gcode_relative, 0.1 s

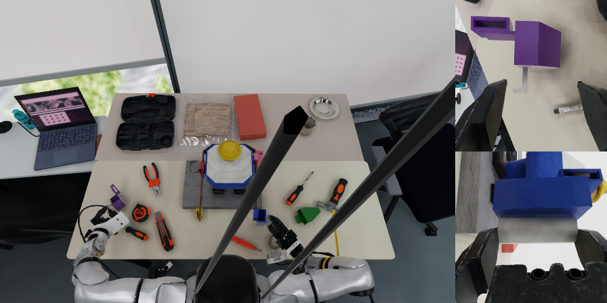R 220 -145 115, 79 61 -2, 1 3 100, 64. L 266 414 56, 79 8 -61, -50 -49 -71, 55. Camera -2 0 981, 49 -1 -87, -1 -100 0

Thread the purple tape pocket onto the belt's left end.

T1 G91 G1 X10.7 Y-2.1 Z0.3 A-0.1 B-0.1 C1.0 S22.2
T2 G91 G1 X0.0 Y0.0 Z0.0 A0.0 B0.0 C0.0 S53.8
